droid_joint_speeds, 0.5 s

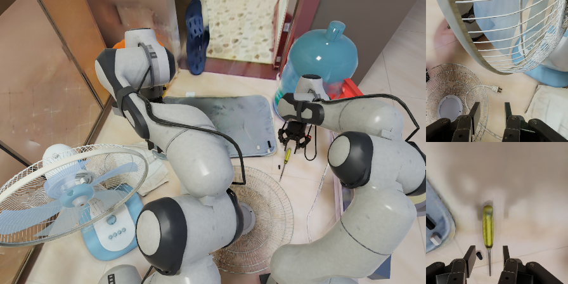R joints -42 35 27 -104 -18 114 26, 524 -403 70, -33 7 -94, -51 -85 12, 40. L joints 106 -42 -92 -92 -29 67 -123, 462 150 352, -49 8 -87, 57 79 -25, 35. Camera 19 33 1080, 51 -8 -86, -16 -99 0

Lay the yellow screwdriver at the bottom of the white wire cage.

[0.01, 0.05, -0.01, 0.00, -0.03, 0.05, 0.02, 0.55, 0.00, 0.00, 0.00, 0.00, 0.00, 0.00, 0.00, 0.61]
